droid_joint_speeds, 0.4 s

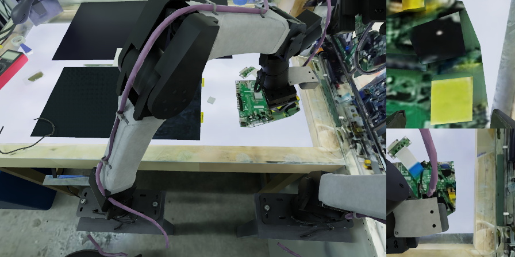R joints -12 74 90 -78 -6 -11, 275 -261 300, 47 1 -88, 1 -100 0, 90. L joints -52 126 103 -51 10 26, 279 -182 75, 3 -31 -95, -98 -18 3, 55. Camera -77 18 549, 49 5 -87, 4 -100 -4

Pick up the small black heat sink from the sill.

[0.00, 0.00, 0.00, 0.00, 0.00, 0.00, 0.00, 0.45, -0.35, -0.22, -0.06, 0.11, 0.09, 0.39]
